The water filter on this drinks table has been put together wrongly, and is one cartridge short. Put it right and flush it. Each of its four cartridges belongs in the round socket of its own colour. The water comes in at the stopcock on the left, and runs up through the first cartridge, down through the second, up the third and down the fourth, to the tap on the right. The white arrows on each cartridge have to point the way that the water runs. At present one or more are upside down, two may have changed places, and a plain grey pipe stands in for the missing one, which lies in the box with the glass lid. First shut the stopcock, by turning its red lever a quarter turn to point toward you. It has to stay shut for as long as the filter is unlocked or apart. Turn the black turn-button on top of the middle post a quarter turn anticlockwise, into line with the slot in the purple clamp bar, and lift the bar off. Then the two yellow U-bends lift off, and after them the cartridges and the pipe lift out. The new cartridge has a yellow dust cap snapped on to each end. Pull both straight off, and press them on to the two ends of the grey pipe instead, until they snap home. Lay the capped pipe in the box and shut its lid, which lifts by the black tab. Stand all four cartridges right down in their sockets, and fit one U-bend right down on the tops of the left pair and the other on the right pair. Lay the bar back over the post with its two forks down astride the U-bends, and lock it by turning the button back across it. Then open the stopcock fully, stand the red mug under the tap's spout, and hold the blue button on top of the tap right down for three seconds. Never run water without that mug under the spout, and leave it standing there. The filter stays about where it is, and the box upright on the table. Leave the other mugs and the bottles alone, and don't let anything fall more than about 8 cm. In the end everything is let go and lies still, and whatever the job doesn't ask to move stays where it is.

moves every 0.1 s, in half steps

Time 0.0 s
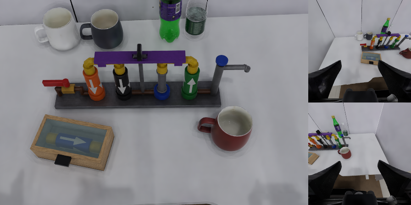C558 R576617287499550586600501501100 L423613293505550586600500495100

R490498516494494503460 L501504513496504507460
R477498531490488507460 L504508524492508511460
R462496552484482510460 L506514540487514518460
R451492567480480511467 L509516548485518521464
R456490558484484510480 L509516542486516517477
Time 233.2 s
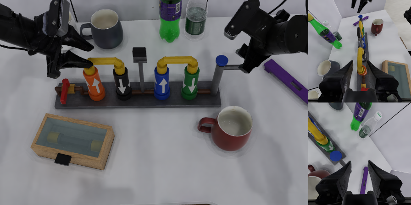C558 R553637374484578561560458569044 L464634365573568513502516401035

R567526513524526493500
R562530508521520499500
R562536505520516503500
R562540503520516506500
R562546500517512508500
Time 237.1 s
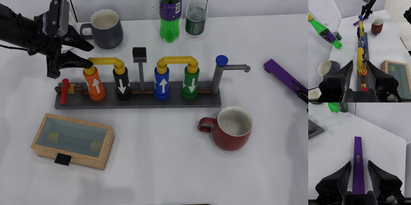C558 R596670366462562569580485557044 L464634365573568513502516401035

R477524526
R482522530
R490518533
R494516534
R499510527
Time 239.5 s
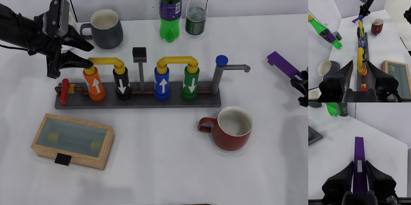C558 R592667372463562569581485557031 L464634365573568513502516401035

R500484500
R500488500
R500488500
R500488500
R500490500
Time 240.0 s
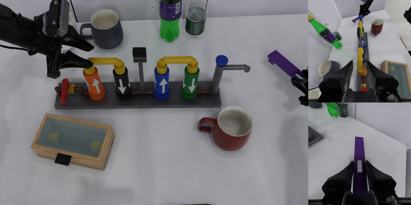C558 R592666372463562569580484557031 L464634365573568513502516401035

R500494500
hold
hold
hold
R494496503504500493490 L493496499496490501500
R487494507506498486490 L484492499492482500500
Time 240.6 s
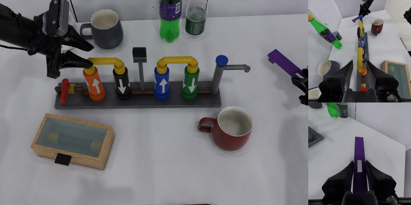C558 R591665372464562569580482557031 L463633364573568513504515401035

R479490510508498475490 L475488497486470500500
R475488511510498467490 L465488499483462500500
R472486511511498460490 L459486499482456501500
R469484511510498456490 L456484499480454500500
R466482511510496453490 L456484499480452500500
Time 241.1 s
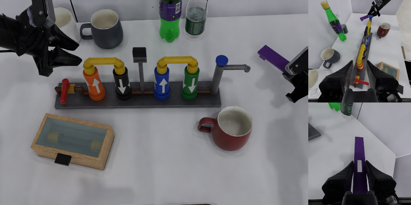C558 R585662375477564573570459558031 L456630363568570523529503404035

R466482511507494453490 L456484499480450500500
R465480510504490453490 L459486499483454500500
R463478509501490453490 L462488499486458500500
R458474509497488455490 L469492500490466501500
R456472510496484456490 L475494500493472501500
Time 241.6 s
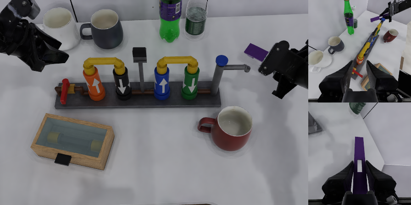C558 R576657377492568573547438563031 L450626362561573532553493416035

R453466513493482462490 L484498501496482501500
R452464511491480466490 L489502503499490501500
R459466510490482473490 L493502501500494500500
R465474507489482483490 L494502503
R459472504486476486490 L496502501
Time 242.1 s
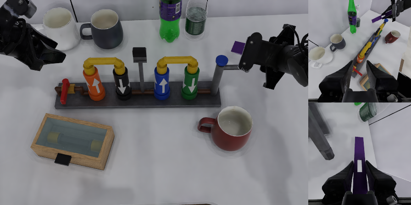C558 R567650379498573568524435572031 L448626362559573534557491418035

R442466504480466492490 L497502503
R425460504477460497490 L497500503
R417458502479458504490
R417460499479458510490
R441480497483470509490
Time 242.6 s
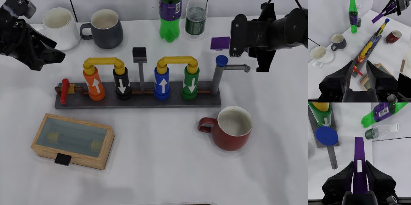C558 R553640381481581556504444583031 L448626362559573535558492419035

R441486495484472513490
R432484495484472516490
R436484496484476516490
R428480493486478520490
R424480492486480523490
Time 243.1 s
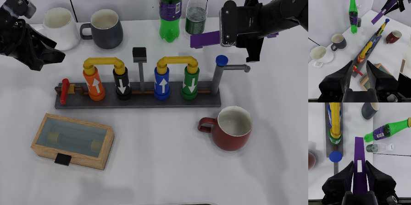C558 R541634380464582545496451587031 L448626362559573535558492419035

R421478492485480524490
R415478489483482526490
R414476485482486527490
R411478485483490528490
R435486489485494521490
